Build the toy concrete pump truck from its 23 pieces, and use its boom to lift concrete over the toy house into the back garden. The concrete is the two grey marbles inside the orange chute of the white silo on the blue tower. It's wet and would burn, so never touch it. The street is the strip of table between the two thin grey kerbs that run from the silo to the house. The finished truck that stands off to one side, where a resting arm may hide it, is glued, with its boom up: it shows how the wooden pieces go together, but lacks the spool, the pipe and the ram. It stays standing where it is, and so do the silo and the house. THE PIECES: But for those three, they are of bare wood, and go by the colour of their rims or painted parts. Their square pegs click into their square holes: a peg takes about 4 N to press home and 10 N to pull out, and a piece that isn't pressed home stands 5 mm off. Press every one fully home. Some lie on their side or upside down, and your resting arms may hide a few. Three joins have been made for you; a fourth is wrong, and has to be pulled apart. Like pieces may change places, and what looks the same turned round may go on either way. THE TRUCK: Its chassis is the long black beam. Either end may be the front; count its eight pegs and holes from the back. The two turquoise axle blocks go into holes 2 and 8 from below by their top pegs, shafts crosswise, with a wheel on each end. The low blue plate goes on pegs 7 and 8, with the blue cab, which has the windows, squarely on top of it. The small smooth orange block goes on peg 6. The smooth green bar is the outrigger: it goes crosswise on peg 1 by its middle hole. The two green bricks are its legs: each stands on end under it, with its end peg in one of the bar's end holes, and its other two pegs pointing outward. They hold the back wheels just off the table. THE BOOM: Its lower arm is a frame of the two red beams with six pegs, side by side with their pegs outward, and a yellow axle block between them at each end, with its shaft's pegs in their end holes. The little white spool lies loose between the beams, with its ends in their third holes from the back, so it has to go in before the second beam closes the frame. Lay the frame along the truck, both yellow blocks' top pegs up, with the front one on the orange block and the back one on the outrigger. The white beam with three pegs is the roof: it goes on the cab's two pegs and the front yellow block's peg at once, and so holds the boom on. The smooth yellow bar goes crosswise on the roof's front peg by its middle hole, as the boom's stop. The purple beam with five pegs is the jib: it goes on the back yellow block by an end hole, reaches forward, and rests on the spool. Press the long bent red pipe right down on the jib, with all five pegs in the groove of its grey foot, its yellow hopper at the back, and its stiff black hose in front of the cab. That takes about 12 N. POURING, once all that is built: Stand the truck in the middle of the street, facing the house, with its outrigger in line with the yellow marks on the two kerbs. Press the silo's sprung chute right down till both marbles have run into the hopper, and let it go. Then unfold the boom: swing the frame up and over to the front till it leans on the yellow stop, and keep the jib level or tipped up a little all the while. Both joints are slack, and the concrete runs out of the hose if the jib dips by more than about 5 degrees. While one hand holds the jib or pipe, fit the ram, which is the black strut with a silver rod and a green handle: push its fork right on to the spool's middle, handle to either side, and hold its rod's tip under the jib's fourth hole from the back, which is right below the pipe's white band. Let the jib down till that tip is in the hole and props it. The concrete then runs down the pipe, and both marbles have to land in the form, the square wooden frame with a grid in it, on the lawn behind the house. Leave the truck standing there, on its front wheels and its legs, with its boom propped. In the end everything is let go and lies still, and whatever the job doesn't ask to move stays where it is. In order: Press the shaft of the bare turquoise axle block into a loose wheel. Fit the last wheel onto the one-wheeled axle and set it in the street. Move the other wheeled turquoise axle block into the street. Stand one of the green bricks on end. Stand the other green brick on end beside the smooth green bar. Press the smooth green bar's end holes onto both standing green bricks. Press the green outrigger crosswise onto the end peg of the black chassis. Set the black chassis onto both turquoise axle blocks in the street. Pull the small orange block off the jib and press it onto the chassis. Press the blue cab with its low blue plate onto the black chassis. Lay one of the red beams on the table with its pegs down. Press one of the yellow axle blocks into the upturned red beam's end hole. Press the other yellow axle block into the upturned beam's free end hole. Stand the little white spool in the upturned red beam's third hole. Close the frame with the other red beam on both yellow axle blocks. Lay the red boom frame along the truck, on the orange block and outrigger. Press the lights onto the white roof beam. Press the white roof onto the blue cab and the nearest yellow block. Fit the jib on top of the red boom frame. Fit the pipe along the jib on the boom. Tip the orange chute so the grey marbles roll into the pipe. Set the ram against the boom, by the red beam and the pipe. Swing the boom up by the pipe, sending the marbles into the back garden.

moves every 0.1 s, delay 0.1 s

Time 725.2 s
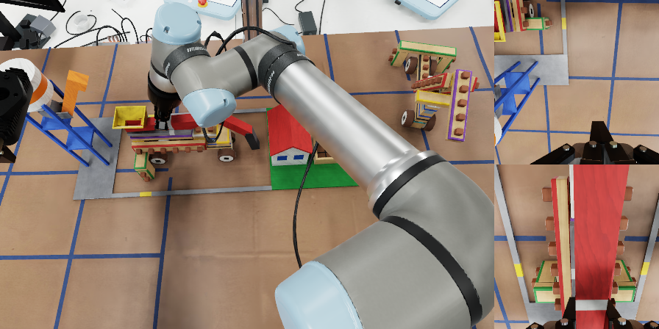C566 R437668353462593499502500400024 L401609302479598500502500400000

R500509499
R500509499
R500508499
R500508499
R500507499
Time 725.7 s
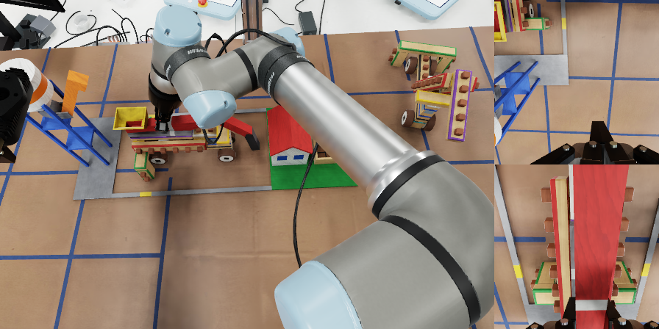C566 R437669353462593499502500400024 L401609302479598500502500400000

R500507499
R500507499
R500506499
R500506499
R500506499
R500506499
R500506499
R500506499
R500506499
R500506499
R500507499
R500507499
R500507499
R500507499
R500507499
R500507499
R500507499
R500507499
R500507499
R500507499
R500506499
R500506499
R500506499
R500506499
R500506499
R500506499
R500507499
R500507498
R500507498
R500507499
R500505499
R500504499
R499502499
R499499499
R498499499
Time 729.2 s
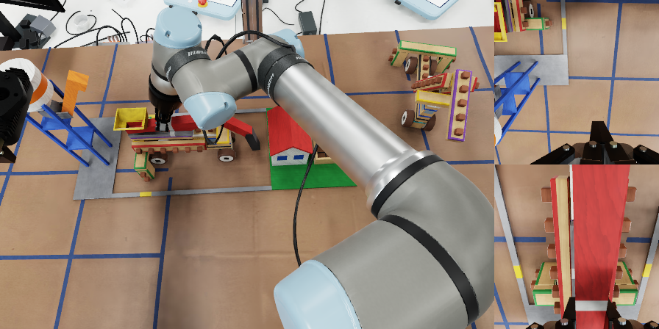C566 R437670353462593500502501400024 L401609302479598500502500400000

R497499500
R496500500
R496500500
R496501500
R497501500
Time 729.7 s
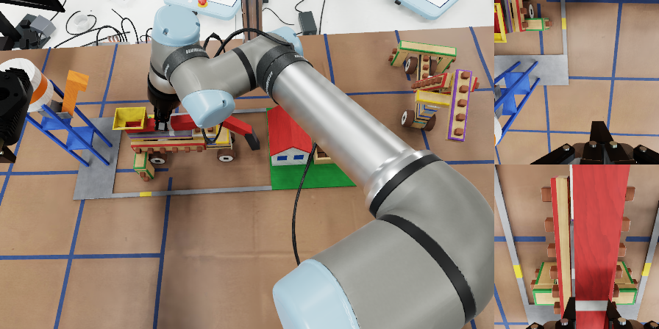C566 R437669353462593499502500400024 L401609302479598500502500400000

R497502500
R498502500500499500516
R498502500500499500516
R499502499500499500516
R499501499500500500516
